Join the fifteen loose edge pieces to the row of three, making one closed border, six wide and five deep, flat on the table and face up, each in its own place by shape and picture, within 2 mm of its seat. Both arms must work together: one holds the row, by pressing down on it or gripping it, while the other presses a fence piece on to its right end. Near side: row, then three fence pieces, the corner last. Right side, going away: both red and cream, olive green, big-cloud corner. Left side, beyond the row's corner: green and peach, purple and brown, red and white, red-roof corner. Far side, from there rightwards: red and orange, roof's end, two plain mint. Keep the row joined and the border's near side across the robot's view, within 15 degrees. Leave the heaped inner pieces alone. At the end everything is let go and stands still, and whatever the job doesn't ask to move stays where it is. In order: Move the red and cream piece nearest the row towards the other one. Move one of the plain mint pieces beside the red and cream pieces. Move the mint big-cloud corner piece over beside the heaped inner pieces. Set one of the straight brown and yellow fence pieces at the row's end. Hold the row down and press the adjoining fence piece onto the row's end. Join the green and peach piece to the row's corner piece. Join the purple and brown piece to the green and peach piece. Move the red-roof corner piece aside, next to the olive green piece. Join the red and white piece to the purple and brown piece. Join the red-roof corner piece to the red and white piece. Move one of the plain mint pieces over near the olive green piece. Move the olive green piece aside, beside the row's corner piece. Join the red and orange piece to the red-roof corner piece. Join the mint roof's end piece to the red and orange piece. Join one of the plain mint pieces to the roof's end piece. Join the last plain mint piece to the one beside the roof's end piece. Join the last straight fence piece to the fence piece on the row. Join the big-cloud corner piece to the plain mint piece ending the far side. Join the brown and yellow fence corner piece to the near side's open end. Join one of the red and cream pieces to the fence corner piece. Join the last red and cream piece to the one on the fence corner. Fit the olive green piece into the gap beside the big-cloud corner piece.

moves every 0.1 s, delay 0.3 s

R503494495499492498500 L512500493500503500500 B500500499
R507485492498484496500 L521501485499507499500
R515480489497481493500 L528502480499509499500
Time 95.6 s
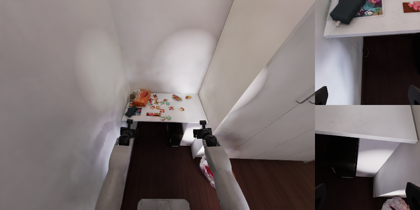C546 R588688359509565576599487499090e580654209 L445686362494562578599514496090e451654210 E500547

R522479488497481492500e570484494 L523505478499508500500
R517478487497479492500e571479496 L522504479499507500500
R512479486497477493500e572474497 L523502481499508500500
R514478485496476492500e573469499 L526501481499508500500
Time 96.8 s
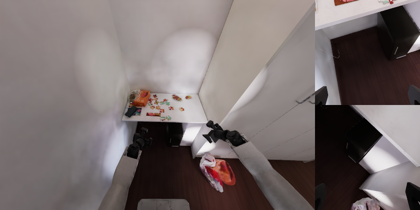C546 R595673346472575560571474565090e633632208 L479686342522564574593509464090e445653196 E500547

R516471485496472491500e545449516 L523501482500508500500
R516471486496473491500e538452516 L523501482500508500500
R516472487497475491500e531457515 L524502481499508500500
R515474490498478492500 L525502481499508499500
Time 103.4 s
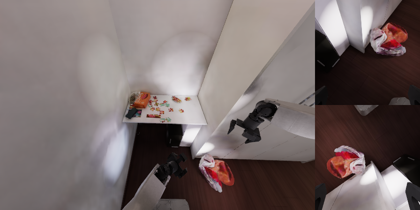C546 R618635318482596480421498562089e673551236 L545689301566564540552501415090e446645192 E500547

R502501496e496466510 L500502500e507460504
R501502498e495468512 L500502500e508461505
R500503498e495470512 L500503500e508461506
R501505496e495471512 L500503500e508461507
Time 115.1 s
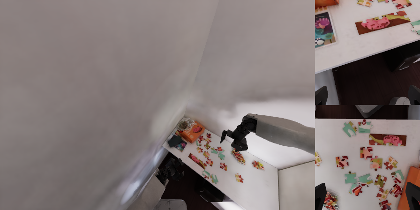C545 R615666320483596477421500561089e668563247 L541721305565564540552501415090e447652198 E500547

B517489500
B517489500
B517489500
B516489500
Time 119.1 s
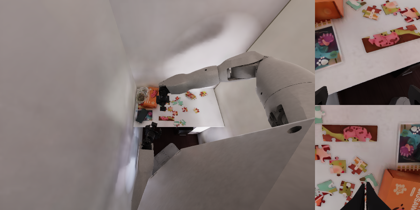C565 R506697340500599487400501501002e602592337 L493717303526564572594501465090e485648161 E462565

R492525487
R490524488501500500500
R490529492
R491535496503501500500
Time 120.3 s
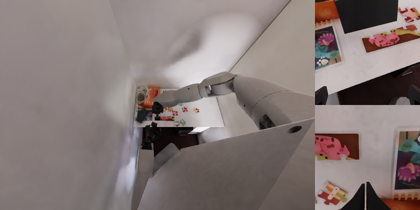C565 R499730335501600496400501503002e586612328 L493717303526564572594501465090e485648161 E462565

R499514497
R499509497501500500500
R501509496
R501508496501500499500e499508492
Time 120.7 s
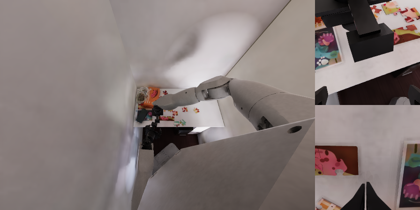C565 R498737335500600497400501504002e583616325 L493717303526564572594501465090e485648161 E462565

R500508496502500499500e499508491
R501509493
R500508494501500500500
R500507497
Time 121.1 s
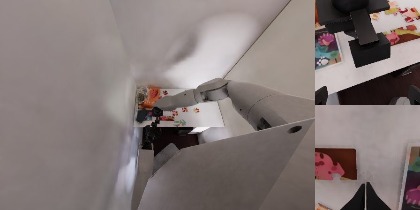C565 R498740334501600499400501504002e581618323 L493717303526564572594501465090e485648161 E462565

R500504497
R500501497
R500500498
hold
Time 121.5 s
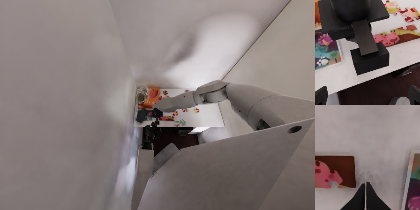C565 R498742333501600500400501504002e581619322 L493717303526564572594501465090e485648161 E462565

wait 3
R500503497
R500505496
R500506495
R501506495
R500506496
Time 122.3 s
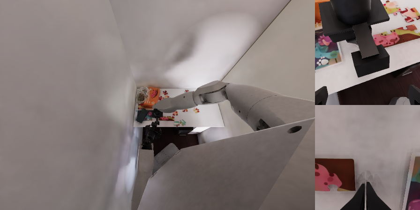C565 R498743333501600500400501504002e580620321 L493717303526564572594501465090e485648161 E462565

R500504498
hold
hold
hold
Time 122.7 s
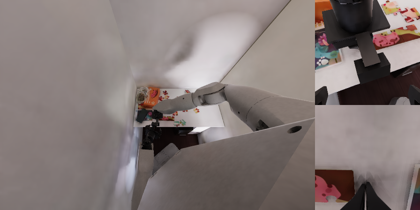C565 R498745331501600500400501504003e580621320 L493717303526564572594501465090e485648161 E462565

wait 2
R504501499
R507500499
R508500499
R509501498
R511500498
R512500499
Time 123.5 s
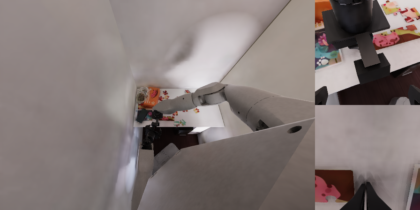C565 R498745331500600501400500504003e580621320 L493717303526564572594501465090e485648161 E462565

R509500500
R506500500
R504500500
R504500500
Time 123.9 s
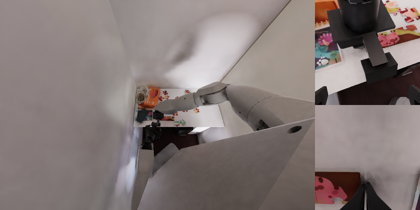C565 R500745331500600500400500503003e582621320 L493717303526564572594501465090e485648161 E462565

R503500500
R503500500
R502500499
R502500499
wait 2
R498489500
R495479500
R492482502
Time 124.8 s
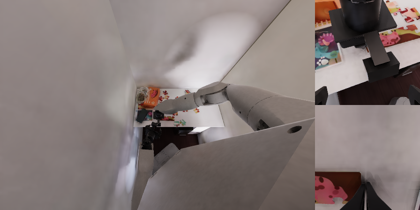C565 R501745331500600500400500503003e583620320 L493717303526564572594501465090e485648161 E462565

R491490504
R491494505
R491495504
R494496503
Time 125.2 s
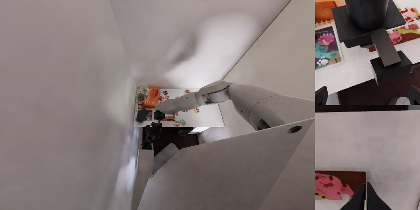C565 R503742329503600500400503503003e585619321 L493717303526564572594501465090e485648161 E462565

R496497502
R498498501
R498498500
hold
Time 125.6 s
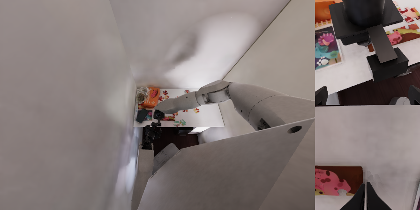C565 R502742330502600500400502503003e584619322 L493717303526564572594501465090e485648161 E462565

hold
R509491504500500500540
R519483508500500500540
R530484515500500500540
R539490522501500499530
